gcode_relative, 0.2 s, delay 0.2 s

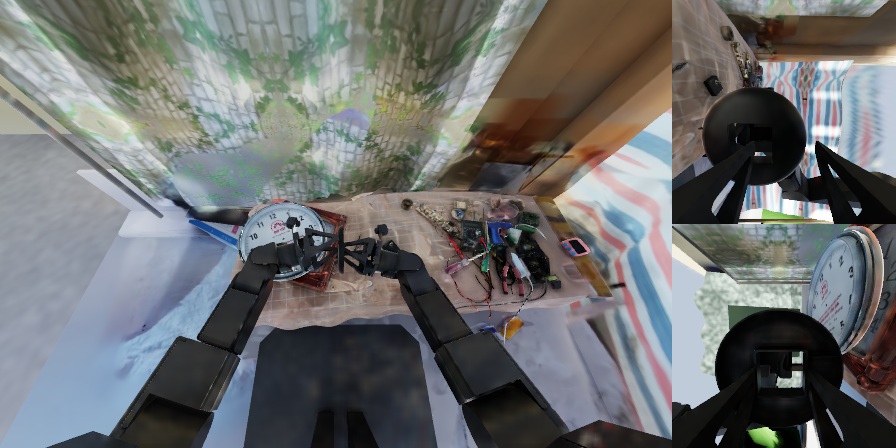R 441 -2 177, 26 97 -1, 0 -1 -100, 54. L 442 25 216, 26 -97 0, 2 0 100, 68. Base. Camera 217 24 700, 51 -1 -86, 0 -100 1

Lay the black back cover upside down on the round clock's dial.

T1 G91 G1 X0.0 Y0.0 Z0.0 A0.0 B0.0 C0.0 S41.7
T2 G91 G1 X-0.6 Y-6.0 Z0.3 A-0.1 B0.1 C-0.1 S68.7
